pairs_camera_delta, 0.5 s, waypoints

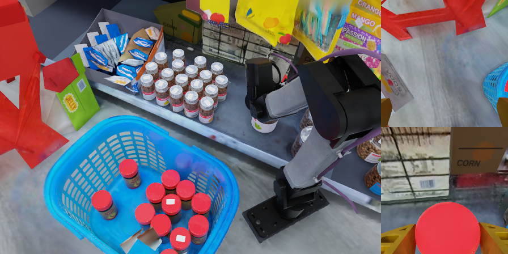R 257 -142 870, 51 -43 75, 85 41 -34, 50. L -472 64 457, -21 13 97, 91 -34 25, 93. Camera 735, 0 -57 -82

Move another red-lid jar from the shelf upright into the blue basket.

R: position x=-85 y=+34 z=-63 rotation rx=+2.4 ry=-1.4 rz=-1.9 grip=-30
